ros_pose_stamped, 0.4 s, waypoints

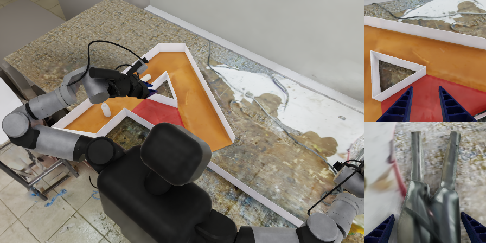R 631 -514 13, 74 -10 -67, -14 -99 0, 88. L 343 316 224, 79 -22 -57, -27 -96 -1, 37. Camera -174 -234 1039, 46 35 -82, 61 -79 0
right_pose: {position: {x: 0.6307, y: -0.5139, z: 0.0129}, orientation: {x: 0.911, y: -0.063, z: 0.406, w: 0.026}}
right_gripper: {position: 0.0883}
left_pose: {position: {x: 0.3429, y: 0.3164, z: 0.2241}, orientation: {x: 0.877, y: -0.123, z: 0.460, w: 0.060}}
left_gripper: {position: 0.0367}

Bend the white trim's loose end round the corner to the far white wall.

right_pose: {position: {x: 0.5970, y: -0.4934, z: 0.0908}, orientation: {x: 0.912, y: -0.109, z: 0.394, w: 0.034}}
right_gripper: {position: 0.0877}
left_pose: {position: {x: 0.3575, y: 0.3282, z: 0.2168}, orientation: {x: 0.893, y: -0.111, z: 0.433, w: 0.055}}
left_gripper: {position: 0.0360}
